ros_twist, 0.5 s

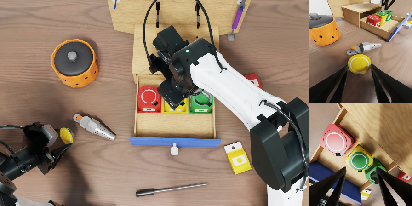R 347 -14 97, 11 7 -99, 66 -75 2, 66. L 230 302 50, 60 -62 -50, -72 -70 0, 51. Camera 11 34 915, 35 2 -94, 1 -100 -2

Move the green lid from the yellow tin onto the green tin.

right_twist: {linear: {x: 0.005, y: 0.003, z: -0.017}, angular: {x: 0.02, y: -0.02, z: 0.02}}
right_gripper: {position: 0.065}
left_twist: {linear: {x: 0.000, y: 0.000, z: 0.000}, angular: {x: 0.00, y: 0.00, z: 0.00}}
left_gripper: {position: 0.047}
